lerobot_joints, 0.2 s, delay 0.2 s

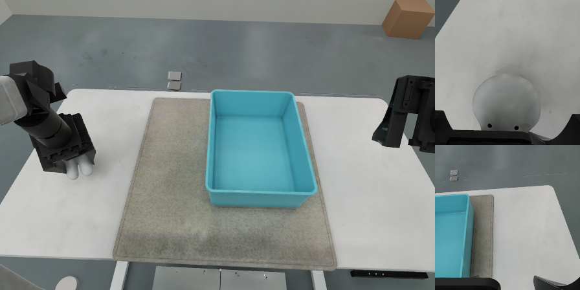R joints -1 71 71 -42 0 1, 332 -252 229, 74 0 -67, -1 -100 -1, 73. L joints 22 99 69 -42 -5 -13, 314 382 61, 26 19 -95, 59 -80 0, 51. Camera 39 36 548, 61 5 -79, 10 -99 2
{"right_j1.pos": -0.6, "right_j2.pos": 71.2, "right_j3.pos": 71.2, "right_j4.pos": -41.9, "right_j5.pos": -0.4, "right_j6.pos": 0.5, "right_grip.pos": 99, "left_j1.pos": 22.0, "left_j2.pos": 99.0, "left_j3.pos": 69.3, "left_j4.pos": -41.8, "left_j5.pos": -4.6, "left_j6.pos": -13.4, "left_grip.pos": 68}

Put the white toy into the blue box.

{"right_j1.pos": -0.6, "right_j2.pos": 71.2, "right_j3.pos": 71.2, "right_j4.pos": -41.9, "right_j5.pos": -0.4, "right_j6.pos": 0.5, "right_grip.pos": 99, "left_j1.pos": 21.9, "left_j2.pos": 97.5, "left_j3.pos": 70.1, "left_j4.pos": -44.2, "left_j5.pos": -4.7, "left_j6.pos": -13.5, "left_grip.pos": 58}
